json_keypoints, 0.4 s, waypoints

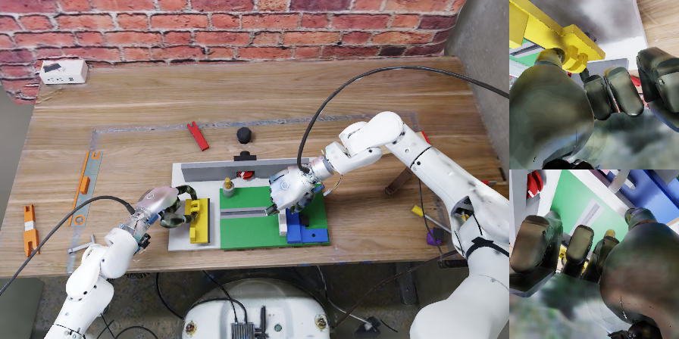R 432 -78 109, -24 3 -97, 0 -100 -3, 25, tips 42 -143 239, 43 -176 239, 32 -140 150, 53 -143 142, 67 -149 120. L 469 163 73, 12 -68 -73, 99 10 7, 29, tips -6 147 237, -7 188 237, 4 149 142, 22 154 132, 41 162 118. Camera 0 22 1123, 48 -2 -88, -5 -100 0
{"right": {"points": [460.2, -81.6, 225.4, 431.7, -55.2, 109.6, 431.4, -100.0, 108.2], "thumb": [41.8, -142.8, 238.8], "index": [43.2, -176.5, 238.8], "middle": [31.6, -140.3, 150.0], "ring": [53.2, -143.4, 142.3], "little": [67.0, -149.2, 119.7]}, "left": {"points": [455.0, 244.6, 160.5, 493.6, 165.9, 74.9, 445.0, 160.9, 71.6], "thumb": [-6.3, 147.0, 237.4], "index": [-6.9, 188.1, 236.6], "middle": [4.1, 149.1, 142.0], "ring": [22.1, 153.5, 132.4], "little": [40.8, 162.1, 118.0]}}

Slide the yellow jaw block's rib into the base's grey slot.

{"right": {"points": [460.2, -81.6, 225.2, 431.6, -54.3, 109.5, 431.4, -101.0, 108.0], "index": [43.2, -176.2, 238.7]}, "left": {"points": [453.4, 228.9, 156.0, 474.6, 148.1, 69.3, 454.7, 146.7, 68.0], "index": [-6.8, 187.9, 236.5]}}
